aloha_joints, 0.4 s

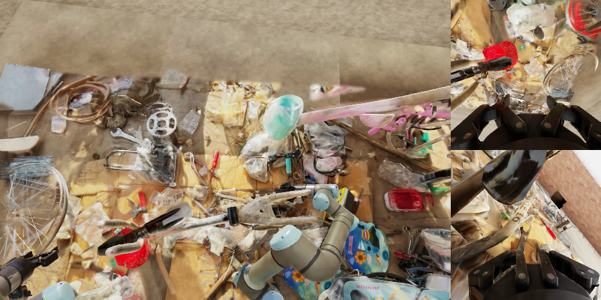R joints 36 -62 99 -85 -46 -10, 525 -482 106, 29 81 -52, 76 14 64, 25. L joints 108 -107 80 -88 -101 18, 381 513 568, 45 -3 -89, 3 100 -2, 87. Camera 235 -127 1615, 37 -7 -93, -19 -98 0
[1.891, -1.868, 1.392, -1.542, -1.757, 0.319, 1.00, 0.621, -1.082, 1.732, -1.481, -0.802, -0.177, 0.29]

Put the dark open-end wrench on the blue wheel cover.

[1.891, -1.868, 1.392, -1.542, -1.757, 0.319, 1.00, 0.702, -1.001, 1.744, -1.513, -0.754, -0.186, 0.28]
